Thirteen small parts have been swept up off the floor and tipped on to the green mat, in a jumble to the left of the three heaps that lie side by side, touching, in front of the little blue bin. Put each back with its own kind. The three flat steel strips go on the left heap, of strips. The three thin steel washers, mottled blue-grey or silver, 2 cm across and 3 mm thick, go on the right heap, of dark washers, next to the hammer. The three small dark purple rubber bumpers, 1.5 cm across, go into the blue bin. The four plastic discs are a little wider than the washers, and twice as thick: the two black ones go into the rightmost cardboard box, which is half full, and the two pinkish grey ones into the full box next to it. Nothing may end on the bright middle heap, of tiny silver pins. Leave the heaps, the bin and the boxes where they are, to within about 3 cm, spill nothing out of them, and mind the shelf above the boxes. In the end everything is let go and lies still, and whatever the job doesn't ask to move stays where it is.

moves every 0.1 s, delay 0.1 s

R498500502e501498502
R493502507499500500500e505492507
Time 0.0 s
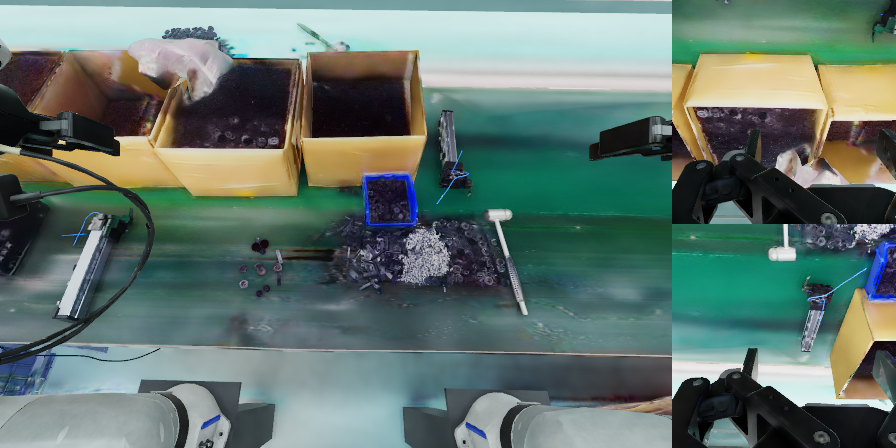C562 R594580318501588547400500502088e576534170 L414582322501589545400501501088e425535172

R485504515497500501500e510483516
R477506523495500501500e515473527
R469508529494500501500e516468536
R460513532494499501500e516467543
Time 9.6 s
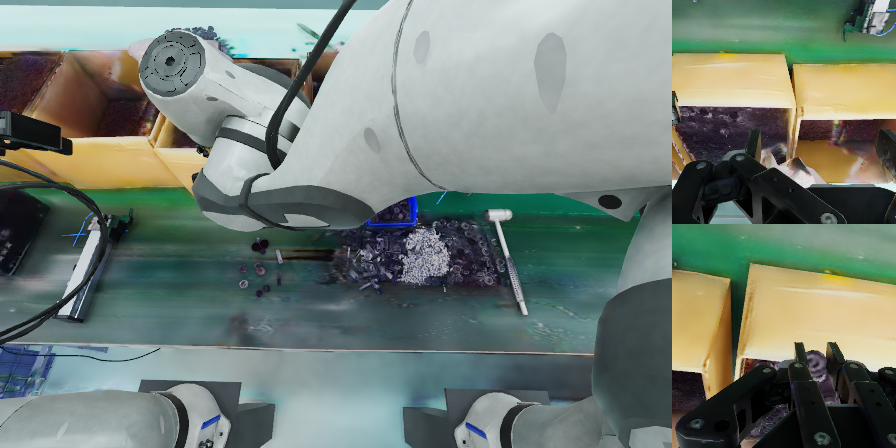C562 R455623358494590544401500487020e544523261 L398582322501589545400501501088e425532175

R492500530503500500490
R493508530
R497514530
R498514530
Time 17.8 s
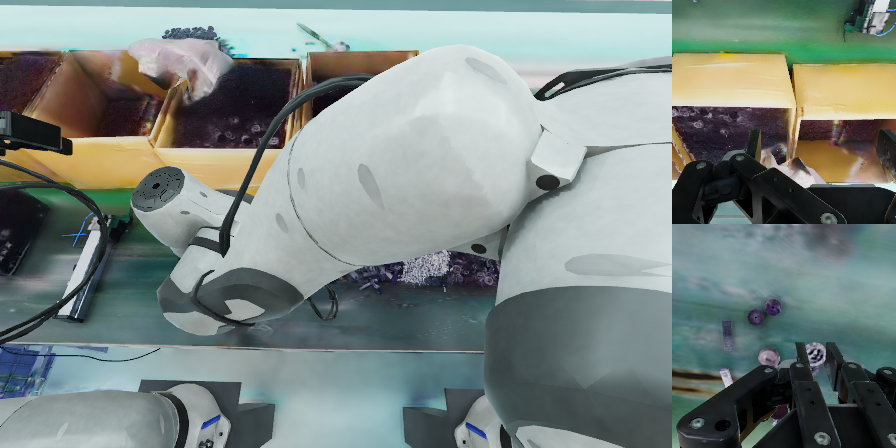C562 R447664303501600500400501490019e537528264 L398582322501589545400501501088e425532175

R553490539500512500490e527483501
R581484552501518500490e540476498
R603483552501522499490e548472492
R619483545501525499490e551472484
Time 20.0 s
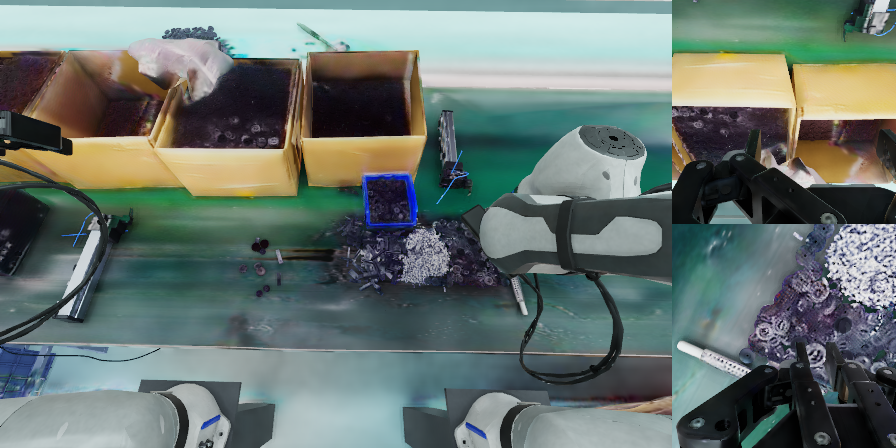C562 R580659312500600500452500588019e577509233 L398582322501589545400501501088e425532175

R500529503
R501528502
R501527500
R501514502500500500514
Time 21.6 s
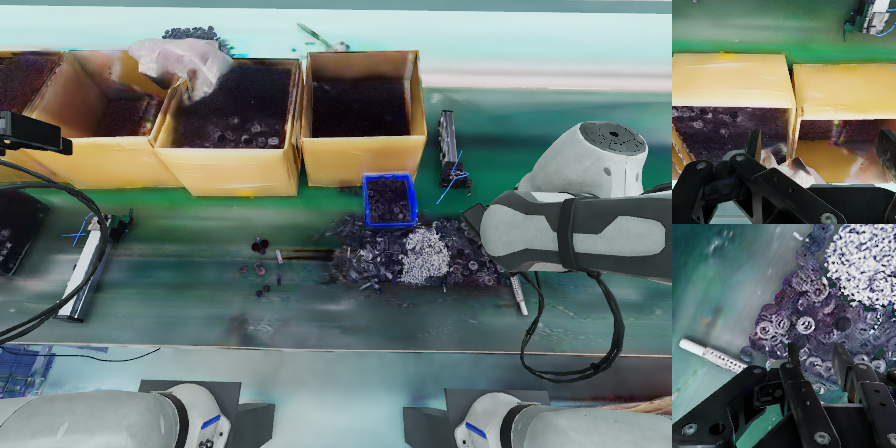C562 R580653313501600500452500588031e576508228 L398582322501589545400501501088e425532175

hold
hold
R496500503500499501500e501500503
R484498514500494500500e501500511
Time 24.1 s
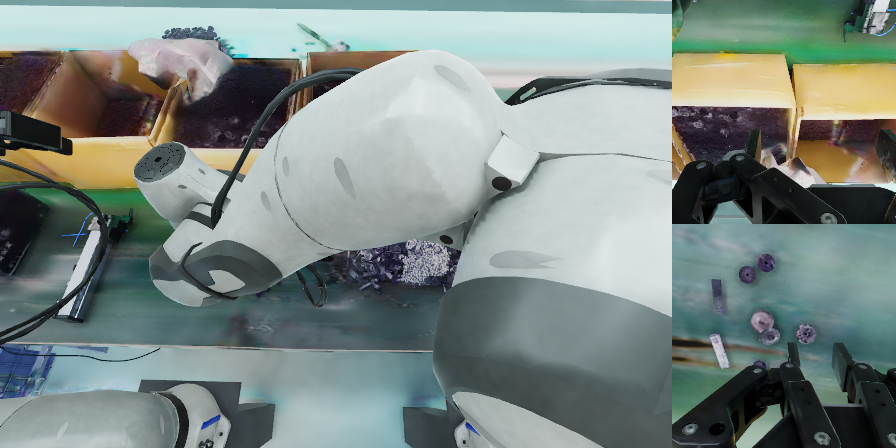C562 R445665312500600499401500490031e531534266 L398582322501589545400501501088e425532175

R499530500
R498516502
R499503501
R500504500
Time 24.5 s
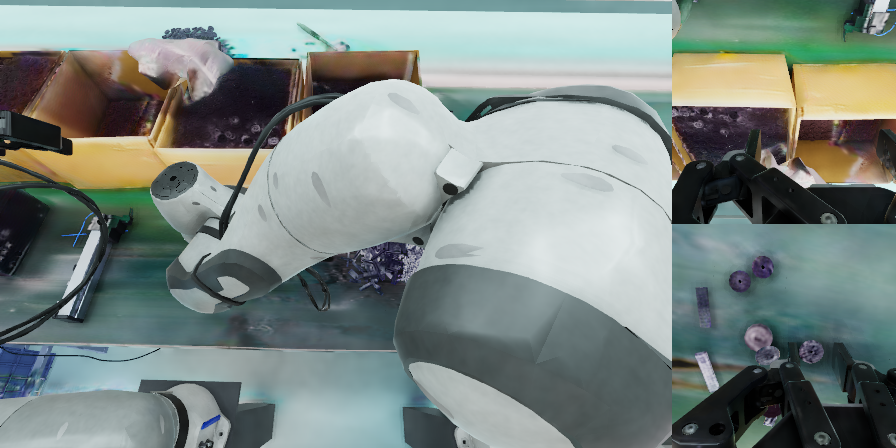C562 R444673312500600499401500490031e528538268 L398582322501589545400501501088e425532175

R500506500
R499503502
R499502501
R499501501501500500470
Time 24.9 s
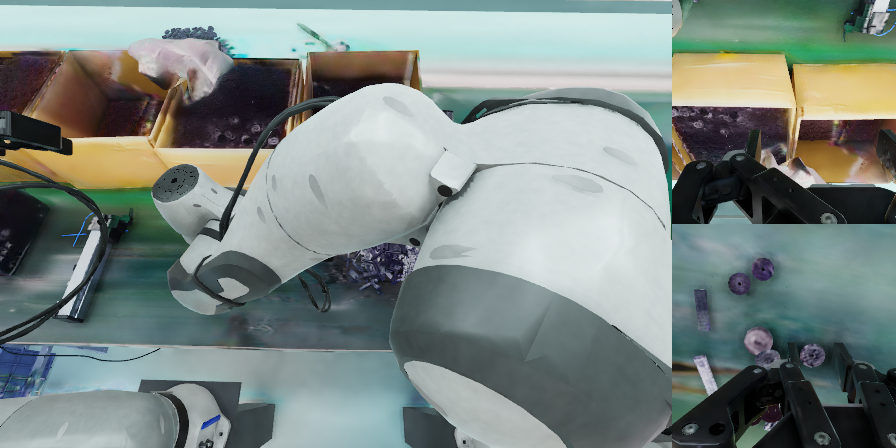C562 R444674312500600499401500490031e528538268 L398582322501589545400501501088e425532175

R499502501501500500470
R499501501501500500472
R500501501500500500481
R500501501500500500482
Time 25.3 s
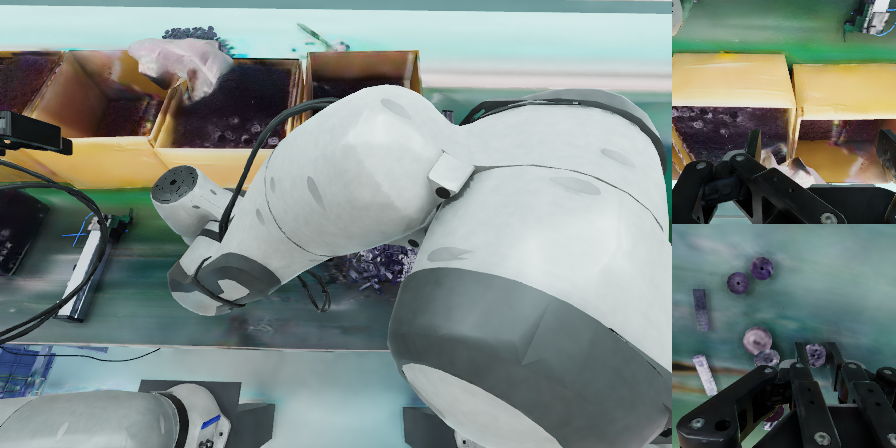C562 R444675312500600500401500490019e529537267 L398582322501589545400501501088e425532175

R500501500500500500482
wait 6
R500478500
R500456500
R501459499
R503483497
R501507499
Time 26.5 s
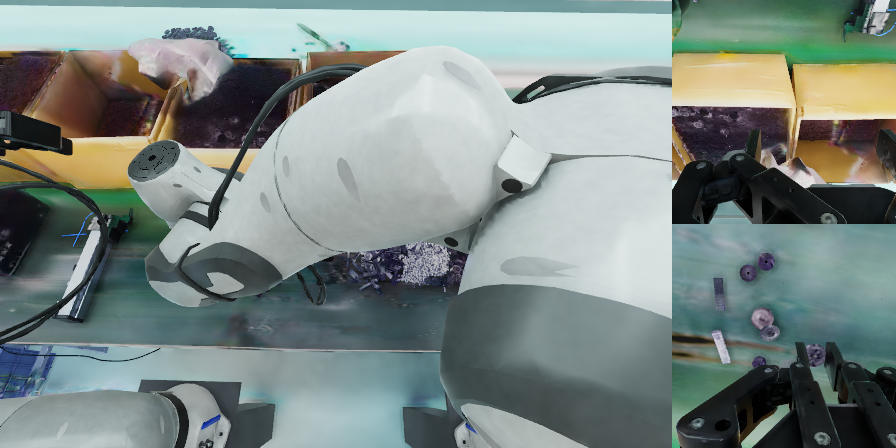C562 R444664312500600500401500490019e532533265 L398582322501589545400501501088e425532175

R499503501
R500493501
R501496499
R500502499
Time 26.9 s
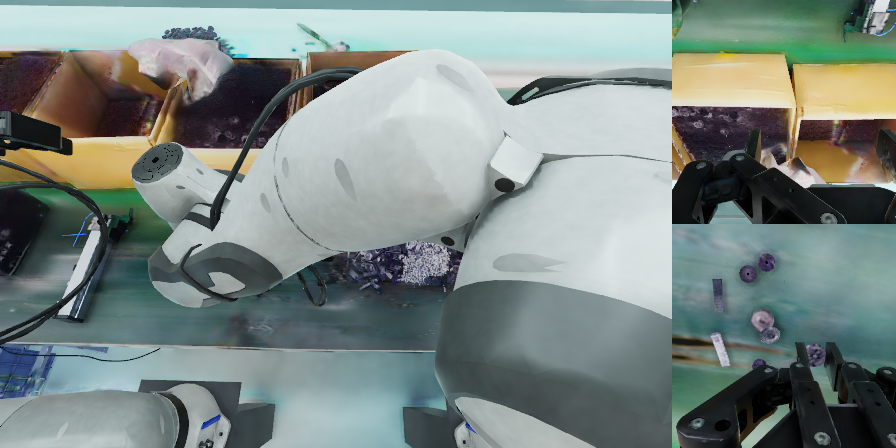C562 R444663312500600500401500490019e532533265 L398582322501589545400501501088e425532175

R500502500
hold
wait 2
R507498505500502500490e504498501
R526495520500509500490e513492503
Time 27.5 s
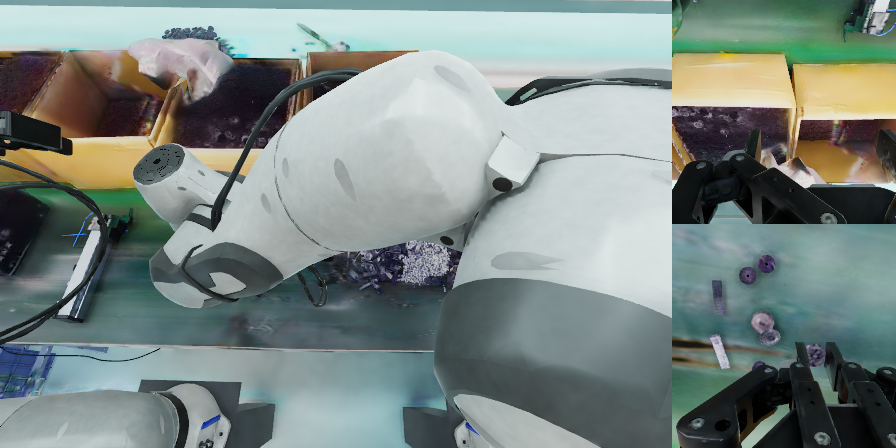C562 R445664312500600500400500491019e534532265 L398582322501589545400501501088e425532175

R554491538501518499490e526484504
R582487551501526499490e538476502
R604485551501532500490e547472497
R622484545501537500490e553470490
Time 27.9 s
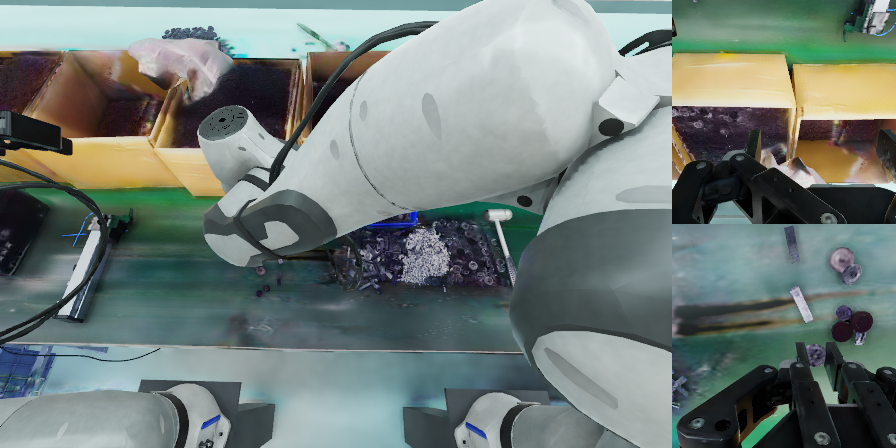C562 R476659332502600500404501528019e546525265 L398582322501589545400501501088e425532175

R635486531501541500490e555470482
R638488513501543500490e552473472
R634491495501544501490e546477464
R624494479501543501490e539481458
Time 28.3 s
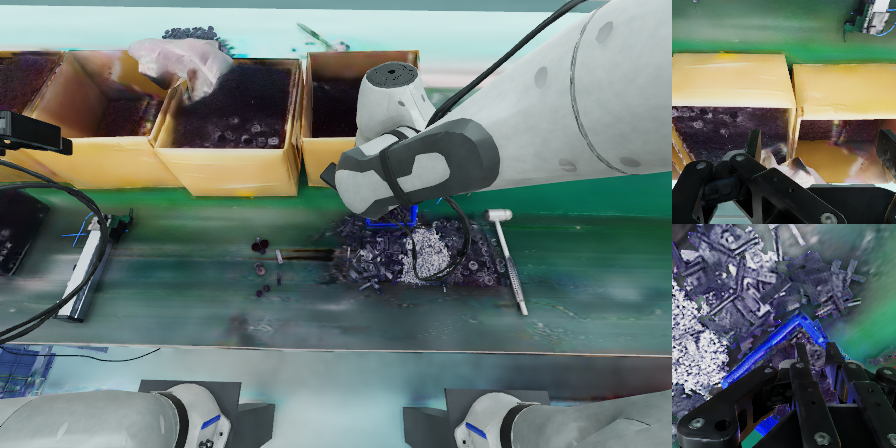C562 R541653339502600500448501585019e568513254 L398582322501589545400501501088e425532175

R608497467501540501490e530485456
R587500460501536501490e520490458
R565501461501530501490e513493463
R545502468500522501490e507496472
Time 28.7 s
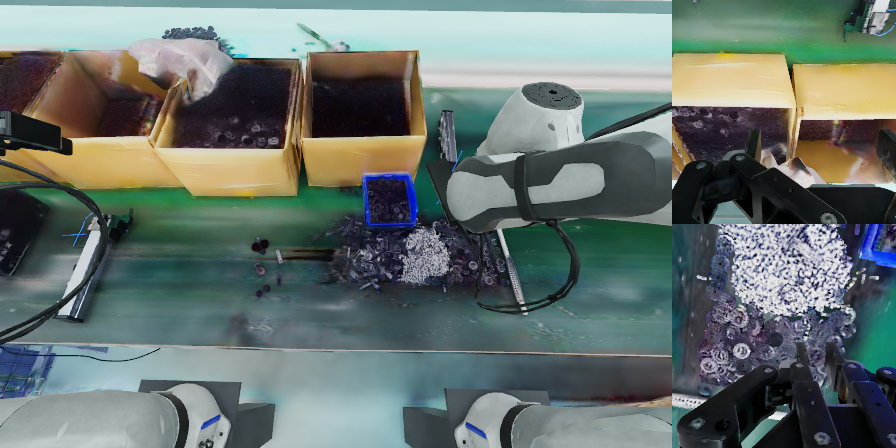C562 R574653325501600500492500600019e577509241 L398582322501589545400501501088e425532175

R524501481500512501490e503498484
R506500494500504501490e500500495
hold
hold
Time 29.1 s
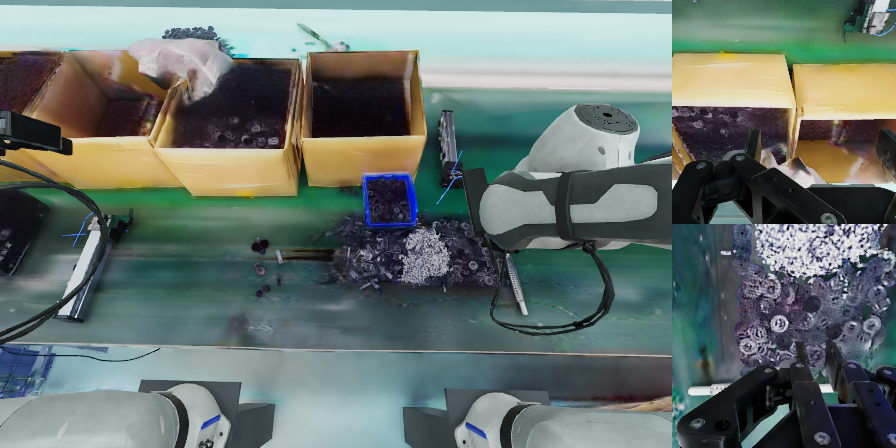C562 R580653320500600500502500600019e578508236 L398582322501589545400501501088e425532175

hold
hold
R500515500
R500530500
R500531501
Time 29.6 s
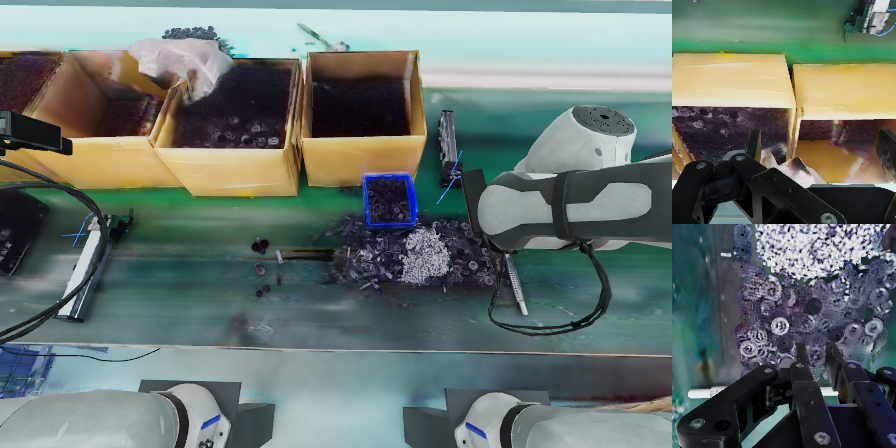C562 R580659320500600499502501600019e578509240 L398582322501589545400501501088e425532175

R500529502
R500528502
R500527501
R500513502501500500514
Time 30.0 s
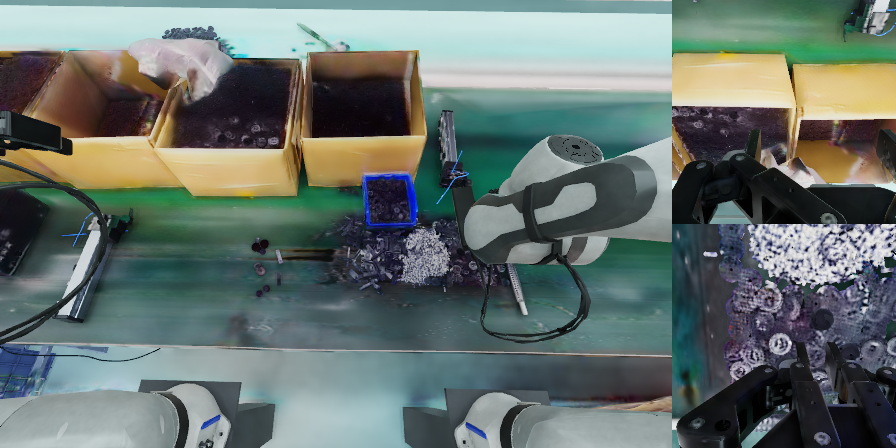C562 R580671320500600499502501600019e578512253 L398582322501589545400501501088e425532175

R499497502501500500512
R499495499500500500512
R499500498500500500505
R499478500
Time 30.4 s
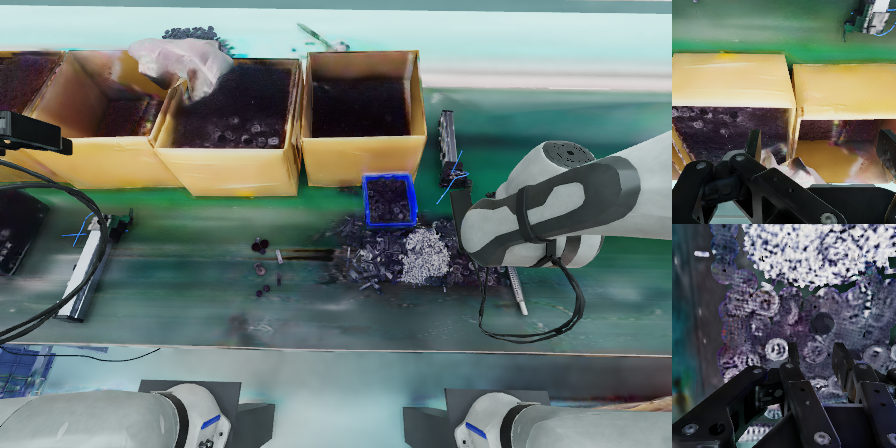C562 R580671320500600500502500600031e578512251 L398582322501589545400501501088e425532175

R500456500
R500440498499500500520
R500443496499500499520
R501472498499501499518
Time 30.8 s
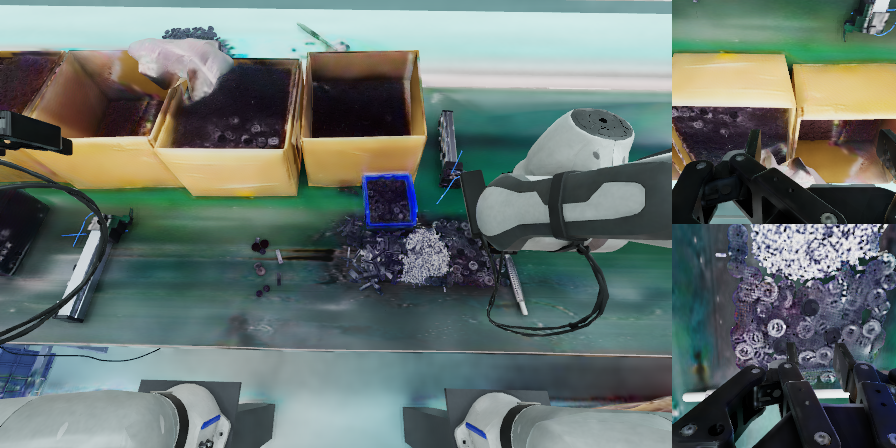C562 R580649321500600500502500600046e578508235 L398582322501589545400501501088e425532175

R501493499499501500509
R500505499
R500502501
hold
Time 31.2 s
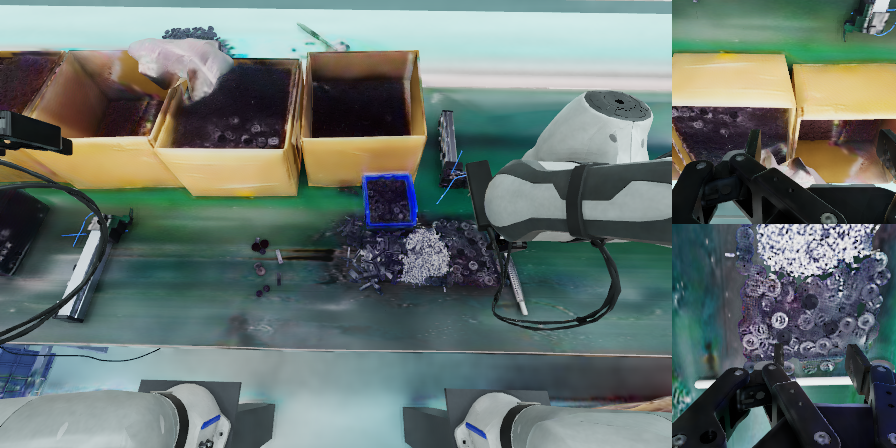C562 R580649320500600500503500600051e578508231 L398582322501589545400501501088e425532175

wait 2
R494499504500499499500e499500503
R477500516500496498500e498501515
R450502531500493497500e494502533
R421506541500491497500e486506551
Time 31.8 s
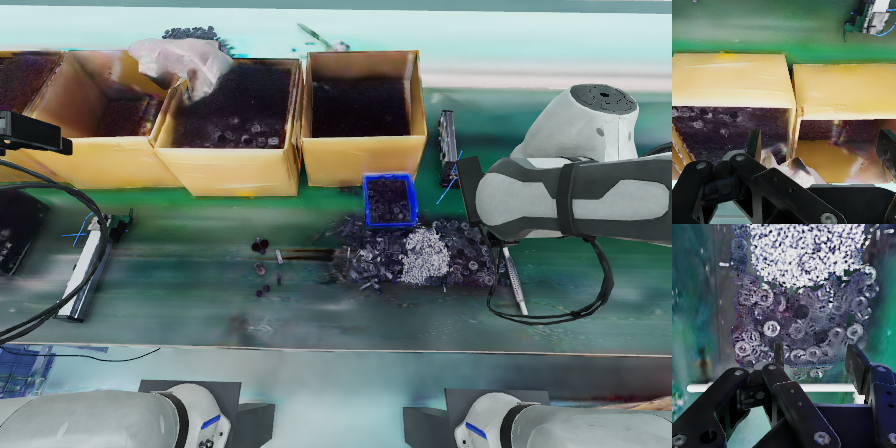C562 R565648328502600501495500600051e575510239 L398582322501589545400501501088e425532175

R395511539500490497500e477511557
R374515527500489498500e467517557
R360520509500489499500e458523553
R356524490500489501500e449527544
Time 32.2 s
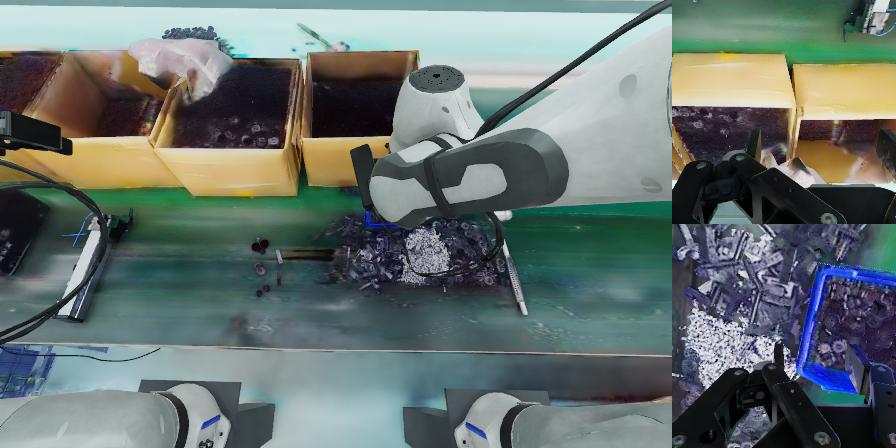C562 R519654336503600501479499598051e564515256 L398582322501589545400501501088e425532175

R363525472499490501500e448530534
R388523464499492502500e454529523
R417518465499495501500e464523513
R452512476e478515506
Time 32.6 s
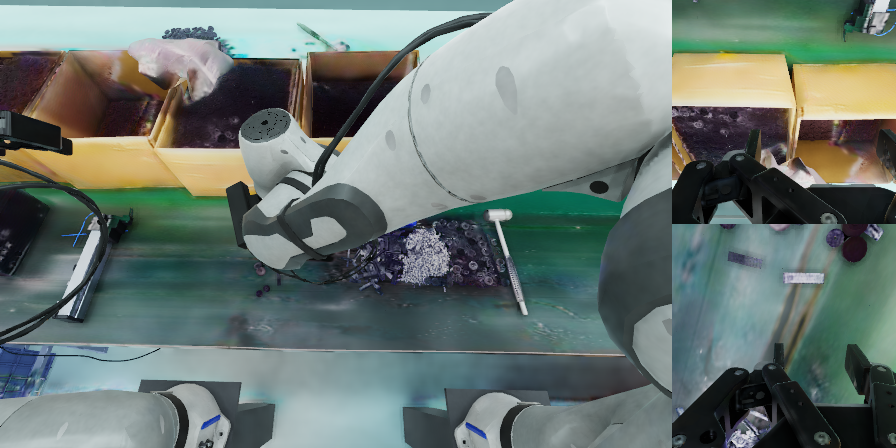C562 R469663321500600500467500594051e547524267 L398582322501589545400501501088e425532175

R484505494e492506503
R500501504
R502500502
hold
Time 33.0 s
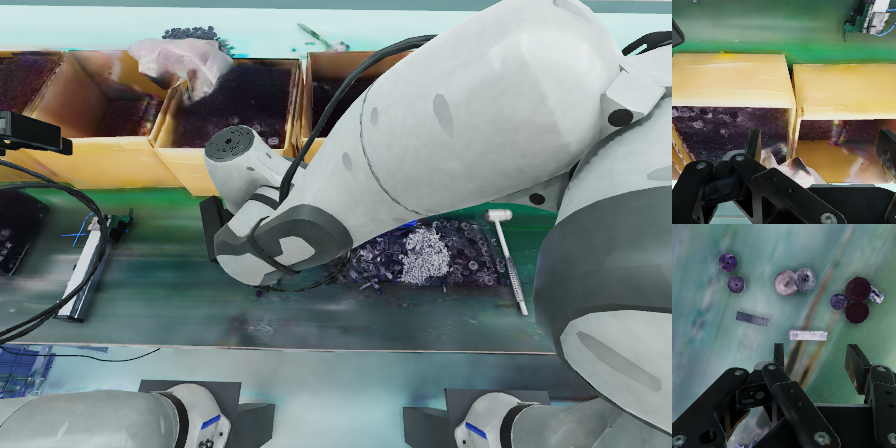C562 R465664320500600500467500594051e543527268 L398582322501589545400501501088e425532175

hold
hold
hold
R501516501
R501530502
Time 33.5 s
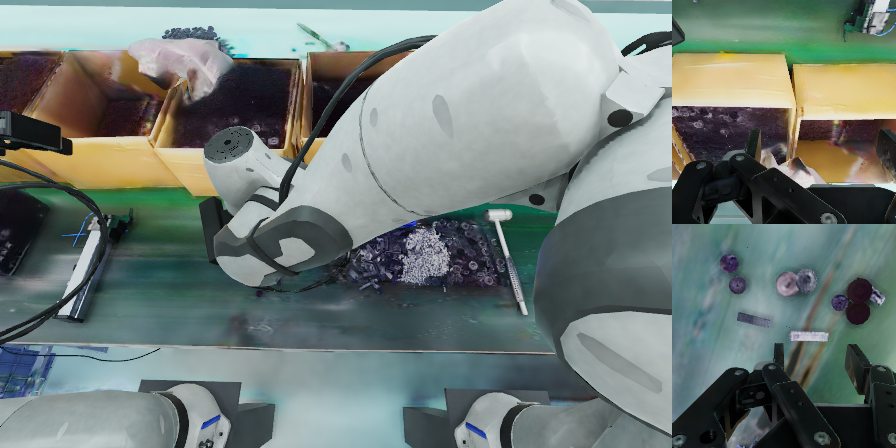C562 R466665319501600500467501594051e542528269 L398582322501589545400501501088e425532175

R499529502
R497516502
R498504501
R499505500
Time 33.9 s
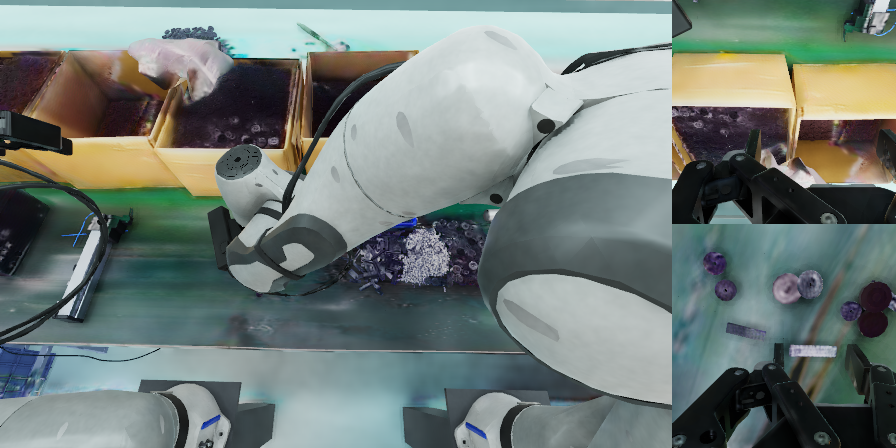C562 R466673320501600500467500594051e540532272 L398582322501589545400501501088e425532175

R500506501
R498503501
R499502501
R498502500500499501460
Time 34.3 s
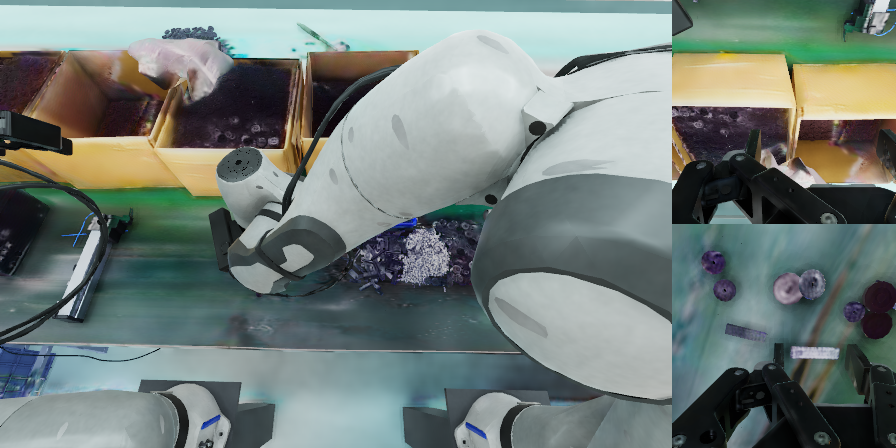C562 R466675320501600500467500594051e539532272 L398582322501589545400501501088e425532175

R499502501500499501460
R499501501500500500460
R499501500500500500461
R499501500500500500463
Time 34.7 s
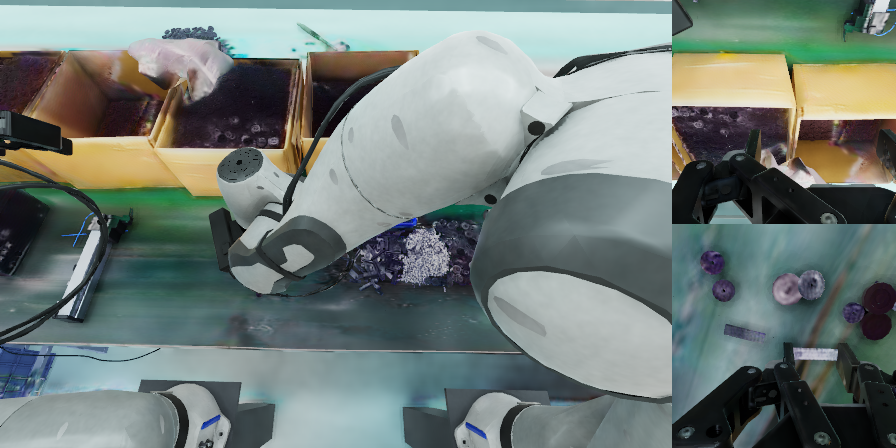C562 R466675320500600500467500594037e539532272 L398582322501589545400501501088e425532175

R500501500500500500463
R500501500500500500463
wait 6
R500479500
R500457500
R501460499
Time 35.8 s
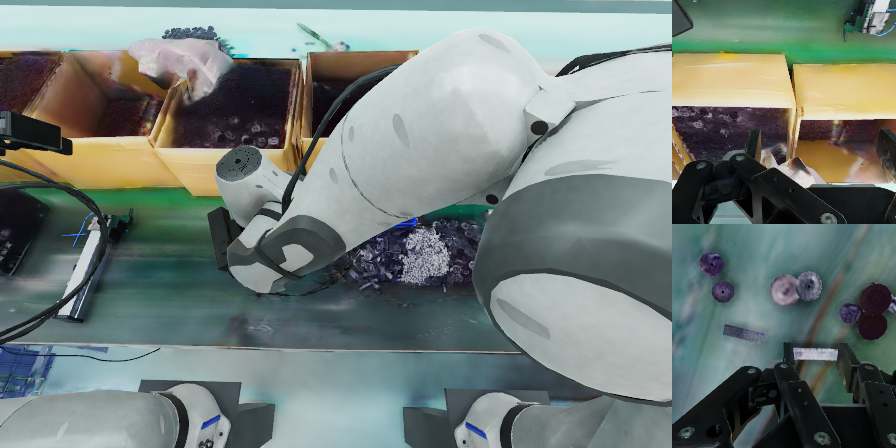C562 R465668321500600501467499594037e540531271 L398582322501589545400501501088e425532175

R503483497
R501506498
R499503501
R500494501
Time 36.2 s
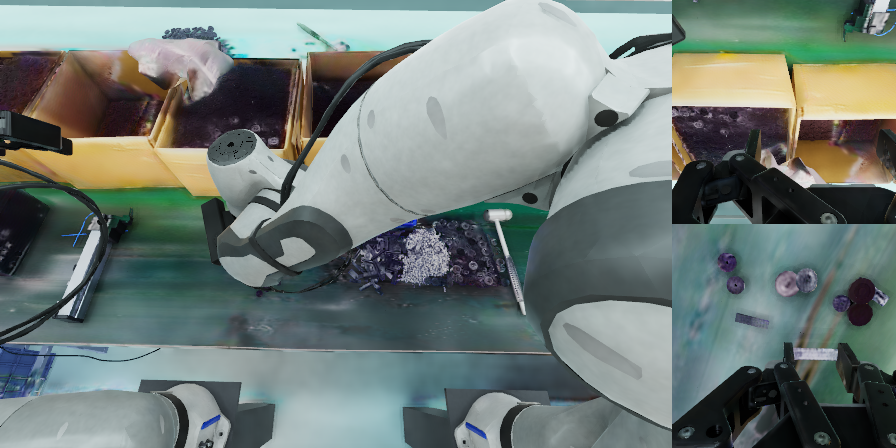C562 R465665320500600500467500594037e543528269 L398582322501589545400501501088e425532175

R501497498
hold
hold
hold
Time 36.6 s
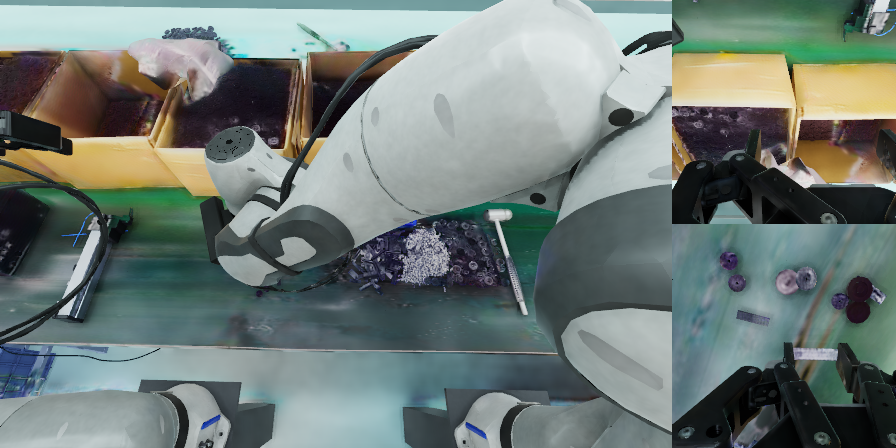C562 R466664320500600500467500594037e543527268 L398582322501589545400501501088e425532175

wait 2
R507501501500501500490e503498499
R526503502500505500490e511492496
R553505501500509500490e521484491
R575506497500513501490e529478484
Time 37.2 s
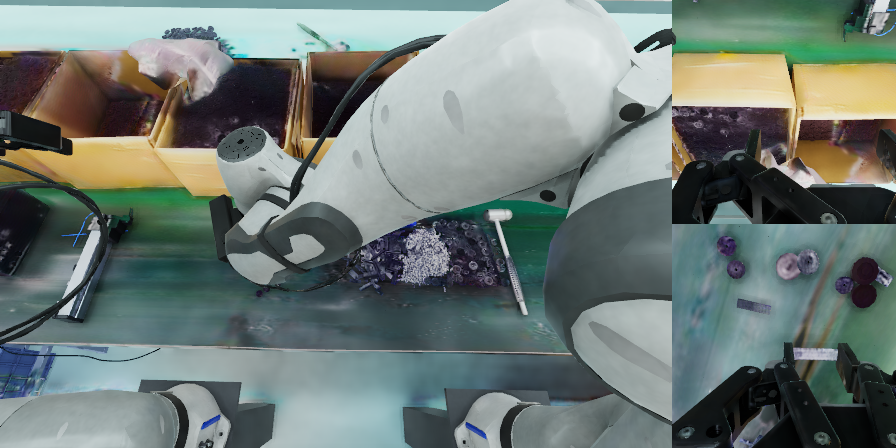C562 R476666321501600499474501597037e547525267 L398582322501589545400501501088e425532175

R585507490500515501490e531477480
R584507485501515501490e530479478
R576505481501514500490e526482478
R560503481501512500490e520486480
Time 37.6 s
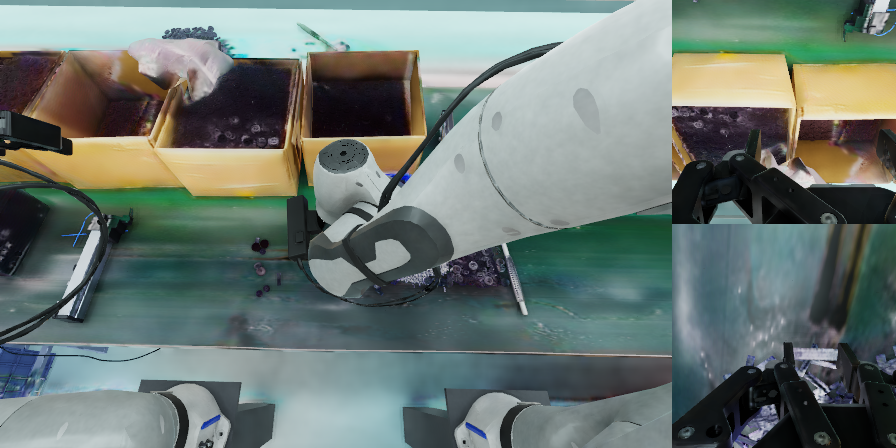C562 R510669316500600499496501600037e558517260 L398582322501589545400501501088e425532175

R536502486501507500490e512492486
R512500495e504497495
hold
hold
